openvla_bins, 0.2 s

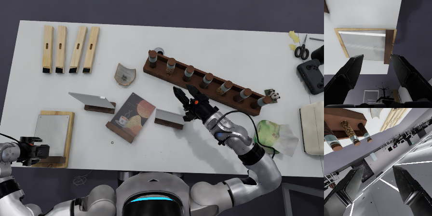R 65 -64 607, -56 -68 47, -76 19 -63, 55. L -429 148 661, -5 18 98, -2 98 -18, 55. Camera 849, 5 -20 -98

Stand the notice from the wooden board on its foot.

128 128 128 128 128 128 168 125 137 133 120 128 126 168
